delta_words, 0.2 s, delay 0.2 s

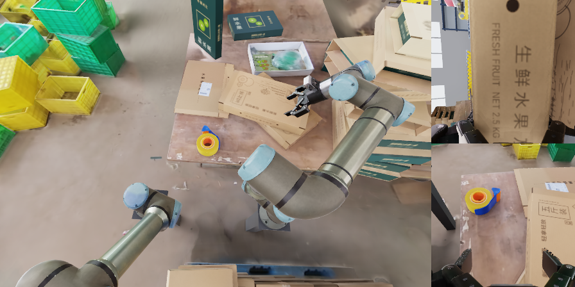R 332 701 566, -56 81 17, 23 -5 97, 88. L -187 1095 -335, 96 28 7, -28 96 0, 73. Camera 1363, 0 88 47, 100 0 0

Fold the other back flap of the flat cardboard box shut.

R right 0 tipaway 0 L left 10 down 25 away 2 tipright 5 close 39
